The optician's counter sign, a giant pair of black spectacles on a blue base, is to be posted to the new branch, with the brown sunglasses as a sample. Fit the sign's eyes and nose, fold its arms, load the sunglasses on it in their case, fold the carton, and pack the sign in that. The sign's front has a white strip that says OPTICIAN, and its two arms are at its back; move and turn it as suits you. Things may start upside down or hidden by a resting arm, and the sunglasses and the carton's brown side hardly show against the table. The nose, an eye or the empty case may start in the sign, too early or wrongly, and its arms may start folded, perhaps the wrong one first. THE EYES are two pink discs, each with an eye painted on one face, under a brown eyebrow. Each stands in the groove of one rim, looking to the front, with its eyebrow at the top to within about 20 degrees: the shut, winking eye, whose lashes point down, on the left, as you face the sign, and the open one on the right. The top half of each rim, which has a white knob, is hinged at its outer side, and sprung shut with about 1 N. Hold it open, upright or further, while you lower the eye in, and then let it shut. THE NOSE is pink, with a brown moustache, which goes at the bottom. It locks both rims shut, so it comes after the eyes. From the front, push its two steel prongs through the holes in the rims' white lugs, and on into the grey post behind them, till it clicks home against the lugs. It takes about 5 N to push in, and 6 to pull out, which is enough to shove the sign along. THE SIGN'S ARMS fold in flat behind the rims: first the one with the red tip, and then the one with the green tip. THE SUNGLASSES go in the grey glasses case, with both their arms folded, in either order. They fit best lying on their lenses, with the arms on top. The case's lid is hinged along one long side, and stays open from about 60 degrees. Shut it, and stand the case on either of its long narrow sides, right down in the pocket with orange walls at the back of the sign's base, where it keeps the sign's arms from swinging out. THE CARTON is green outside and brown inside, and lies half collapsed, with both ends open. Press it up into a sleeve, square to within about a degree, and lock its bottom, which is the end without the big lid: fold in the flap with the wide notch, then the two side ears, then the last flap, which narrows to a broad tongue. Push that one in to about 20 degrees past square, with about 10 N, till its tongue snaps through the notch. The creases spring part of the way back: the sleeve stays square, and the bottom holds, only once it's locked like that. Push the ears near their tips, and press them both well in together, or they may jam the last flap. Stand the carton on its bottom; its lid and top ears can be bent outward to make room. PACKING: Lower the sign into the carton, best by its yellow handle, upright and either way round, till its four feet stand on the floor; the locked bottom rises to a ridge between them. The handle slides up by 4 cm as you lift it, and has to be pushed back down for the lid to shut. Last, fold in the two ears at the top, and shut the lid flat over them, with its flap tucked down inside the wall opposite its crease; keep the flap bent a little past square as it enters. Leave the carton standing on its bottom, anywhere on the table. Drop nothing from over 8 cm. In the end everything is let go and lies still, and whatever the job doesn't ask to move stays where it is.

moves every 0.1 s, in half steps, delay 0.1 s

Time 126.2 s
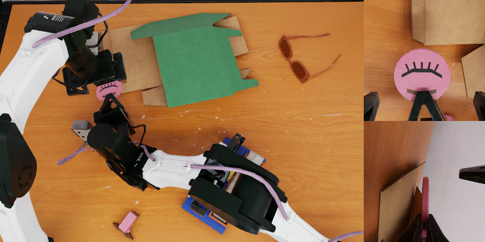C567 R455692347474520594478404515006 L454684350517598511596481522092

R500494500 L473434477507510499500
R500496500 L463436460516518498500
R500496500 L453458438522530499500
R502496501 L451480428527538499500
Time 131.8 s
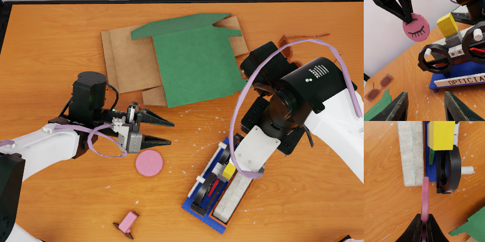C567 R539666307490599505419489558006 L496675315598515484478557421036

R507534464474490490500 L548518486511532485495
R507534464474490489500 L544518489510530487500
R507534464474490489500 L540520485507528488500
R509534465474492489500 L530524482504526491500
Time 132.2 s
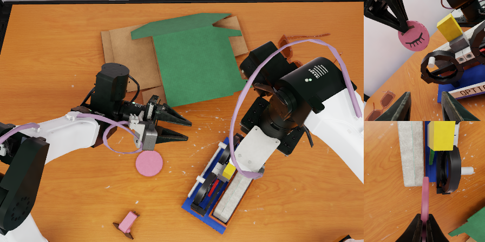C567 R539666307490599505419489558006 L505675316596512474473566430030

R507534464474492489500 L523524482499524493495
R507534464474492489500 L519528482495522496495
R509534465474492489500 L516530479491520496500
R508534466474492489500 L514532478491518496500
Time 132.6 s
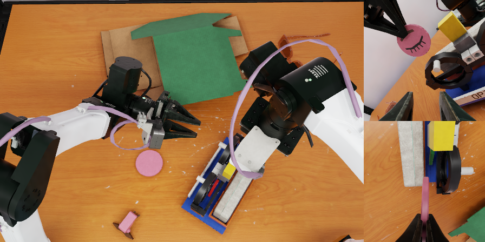C567 R539666307490599505419489558006 L509675317594511468470572437026

R508534466474492489500 L514532478489518495500
R508534466476492489500 L513528482491518496500
R508532466476492489500 L508524482488516497500
R508532466476492489500 L502522481487514499500
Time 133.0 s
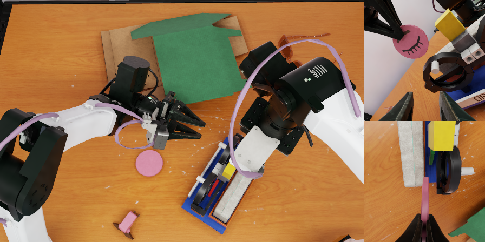C567 R539667307490599504419490558006 L511676317593511465469574440026

R509532465474492489500 L497526477485512500500
R509532465474492489500 L497526477483510499500
R509532465476492489500 L498526479483510499500
R508532466476492489500 L498524479484510497500
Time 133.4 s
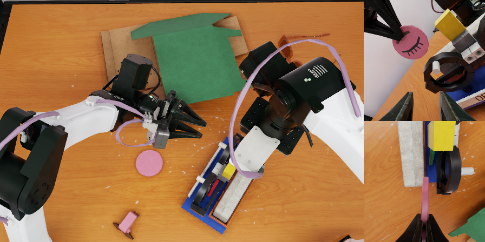C567 R539667307490599504419490558006 L512676317592511464468575442026

R506532466476492489500 L499526478483510499500
R509532465476492489500 L499526478483510499500
R509532465474492489500 L497528477481510498500
R509532465474492489500 L497528477480510500500
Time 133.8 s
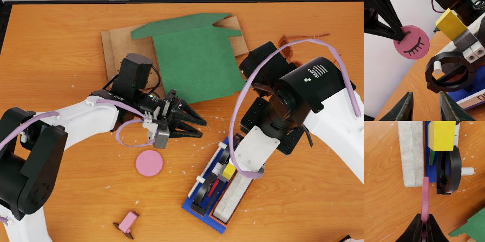C567 R539667307490599504419490558006 L512676317593511464468575443026

R509532465474492489500 L497528477480510500500
R508532466476492489500 L497530477480510500500
R508532466476492489500 L497530477480510500500
R507528468477492492500 L497530477480510500500
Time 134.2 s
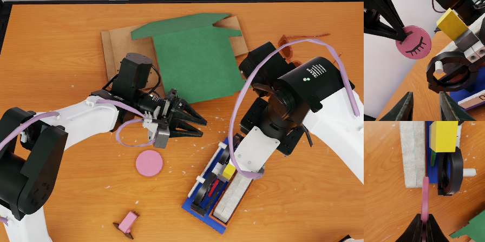C567 R539667306491600503419491558006 L512675318593511464469576443026

R507524470481492494500 L495530476479510502500
R506522472481492494500 L496530474479510502500
R506522472482494492500 L497528477481508503500
R506522472484494493500 L498522479485508500500
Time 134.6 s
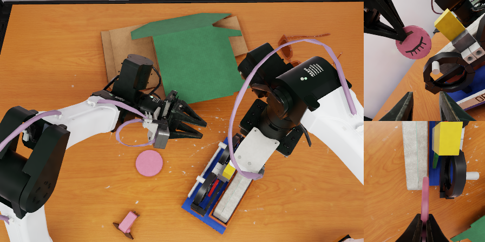C567 R539668306492600501418492557006 L512676317592511463468574441026

R505522474484494493500 L497520481487508499500
R507522475484494493500 L497520483487508501500
R507520475484496493500 L495522482487506501500
R507520475484496493500 L497522483487506501500
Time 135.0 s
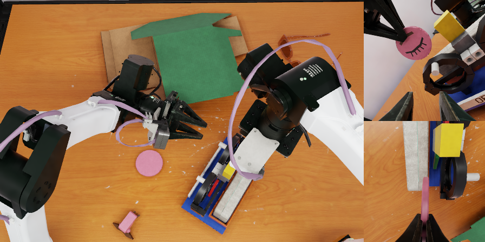C567 R539668306492600501418493557006 L512676317592510462468574441026

R506520476484496493500 L498518486487506499500
R507520475484496493500 L497520483487506499500
R507520475484496493500 L497520483487506501500
R507520475484496493500 L497520483487506501500
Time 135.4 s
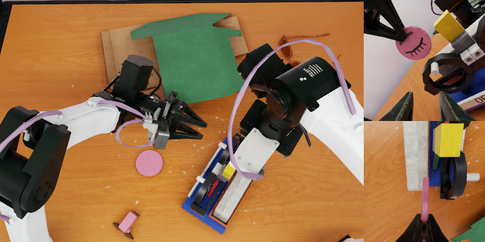C567 R539668306492600501418493557006 L512677316592510462468574441026

R506520476484496493500 L497518483487506501500
R507520475484496493500 L496518485487506501500
R505520478485496495500 L497518483487506501500
R504516480486496496500 L497518483487506501500
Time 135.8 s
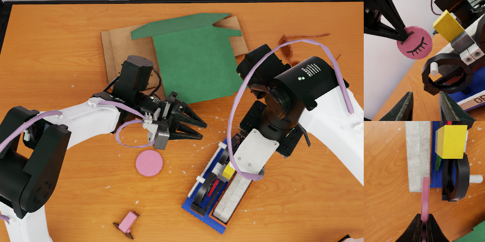C567 R539669305493600499418494557006 L512677316592510462468574441026

R504514482488496497500 L497520483487506501500
R504514482489496495500 L497520483487506501500
R505514483489496495500 L497520483487506501500
R505514483489496495500 L497520483487506501500
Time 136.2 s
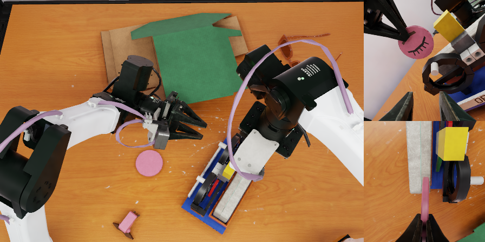C567 R539669305493600499418495557006 L512677317592510462468574441026

R505514483489496495500 L497520483487506501500
R505514483489496495500 L497520483487506501500
R505514483489496495500 L497520483487506501500
R505512485489496495500 L497520483487506501500
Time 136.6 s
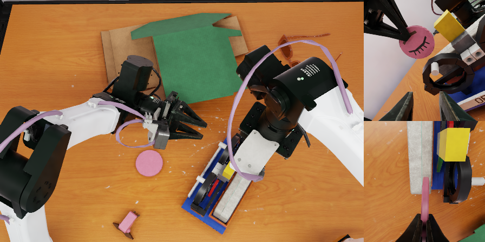C567 R539669304493600498418495557006 L512677317592510462468574441026

R502508490493496497500 L497520483487508501500
R501504494 L497520483488508501500
L497520483488508501500
L498518486489506500500
